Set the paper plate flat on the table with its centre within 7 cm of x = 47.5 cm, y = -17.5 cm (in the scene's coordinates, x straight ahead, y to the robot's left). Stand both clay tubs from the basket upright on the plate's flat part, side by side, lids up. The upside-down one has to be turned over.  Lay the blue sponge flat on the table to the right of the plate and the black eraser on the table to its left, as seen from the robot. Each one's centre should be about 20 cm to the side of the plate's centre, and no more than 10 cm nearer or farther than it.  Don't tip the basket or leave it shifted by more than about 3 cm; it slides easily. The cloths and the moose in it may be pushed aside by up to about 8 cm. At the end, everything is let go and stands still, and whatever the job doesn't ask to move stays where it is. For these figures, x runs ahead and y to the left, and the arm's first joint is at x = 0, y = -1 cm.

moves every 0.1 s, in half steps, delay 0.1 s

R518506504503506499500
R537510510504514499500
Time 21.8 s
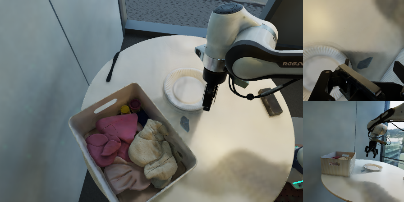C563 R555678338505596473461477411087e658593304

R581524522509530499500
R622530533513544498500
R660536537517554499500
R680538535519560500500
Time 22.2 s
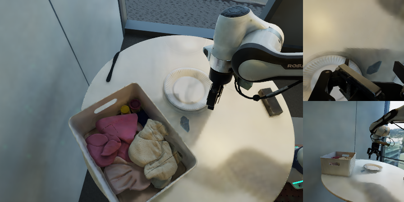C563 R564683342505597476449482416087e664593302

R688540531521562500500
R687542526521562500500
R685544526523564501500
R681546526523564501500
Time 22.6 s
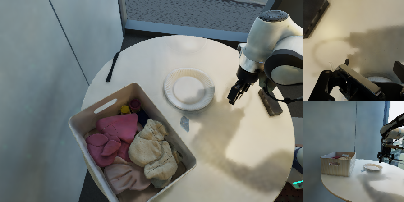C563 R590689349503599483425491434087e684595293

R678546528523564501500
R676548529523564501500
R656542525522556503500
R636538522520550502500
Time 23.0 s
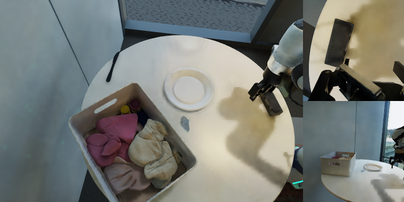C563 R616696355502600491408498460087e697602278

R596526514518538504500
R566518511514528502500
R536510505510516503500
R520504504508510502500
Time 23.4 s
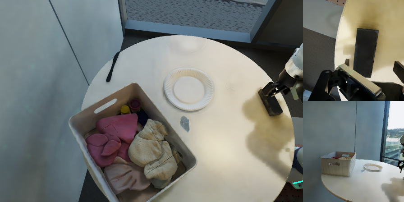C563 R631701357501600497403500477087e702609265

R509502505506506502500
R507500504506504502500
R507500504504504501500
R507500504
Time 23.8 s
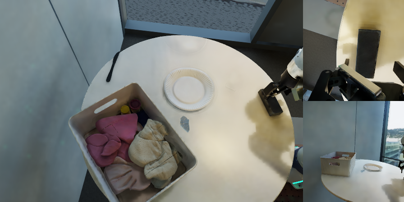C563 R632701357500600498402500479087e703610264

R507500504
R505500504
hold
hold
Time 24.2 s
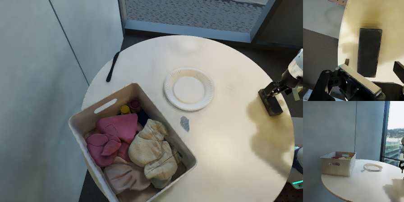C563 R633701358500600500402500481087e703611263

hold
hold
hold
R500516500
R499534497
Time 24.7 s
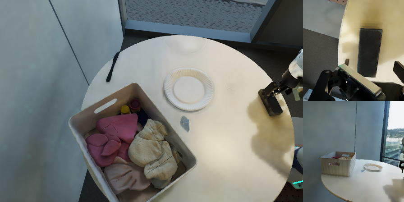C563 R633701358500600500402500481087e704611263

R499550497
R501560498
R501560498
R503558499
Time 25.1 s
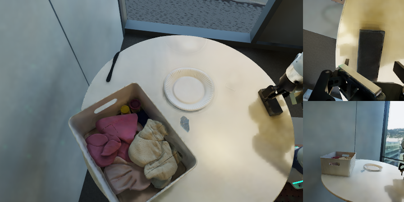C563 R633707357499600501402499480087e703611263

R502540501
R503524503
R503510505
R503504505
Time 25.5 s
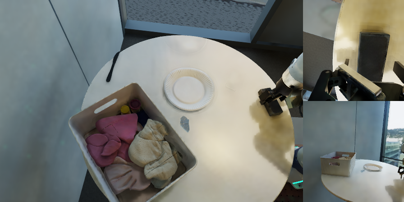C563 R633713356499600500402499480087e702609264

R503502505
R503502505
R503502505
R503502505
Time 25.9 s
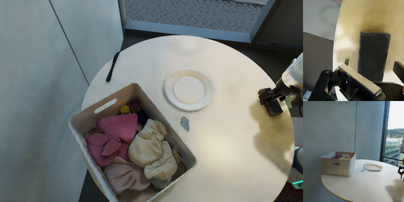C563 R633713356499600500402499481087e701609265

R501500504
R501498504
R499496504
hold
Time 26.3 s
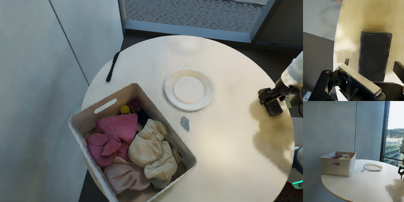C563 R633714357500600500402500481087e700608266

hold
hold
hold
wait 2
R499500496500500500460
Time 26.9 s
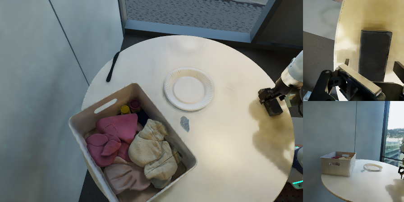C563 R633713357500600500402500481087e700607266

R499500496500500500460
R499500496500500500460
R499500496500500500460
R499500496500500500460
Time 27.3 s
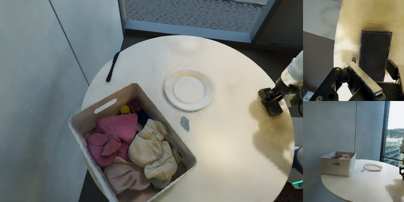C563 R633713357500600500402500481058e700607266

R499500496500500500460
R499500496500500500460
R499500496500500500460
R499500496500500500460
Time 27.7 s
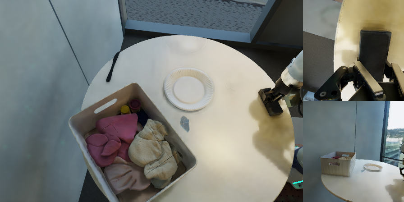C563 R633713357500600500402500481046e700608266

hold
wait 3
R499474497
R499450497
R497432501
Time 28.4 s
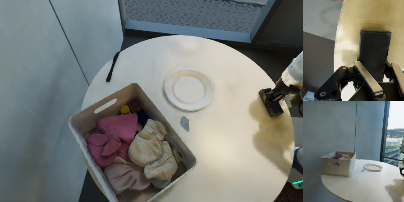C563 R633713357501600500402500481046e701608265

R494420504
R492438504
R491460503
R491480501
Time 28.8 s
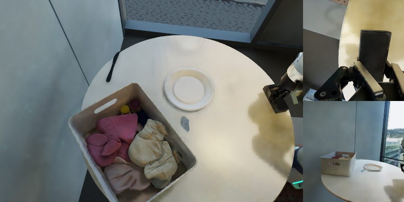C563 R634704357501600501402501481046e703611262

R491490501
R491492501
R491492503
R492492504
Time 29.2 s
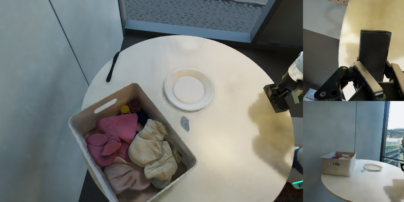C563 R634703357500600501402500481046e704612262

R496494505
R499498504
hold
hold
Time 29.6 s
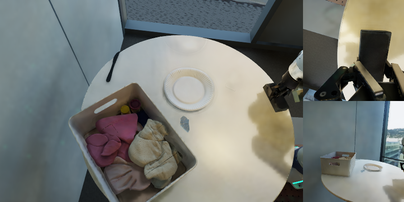C563 R633702357499600500402499481046e704612262

hold
hold
hold
hold
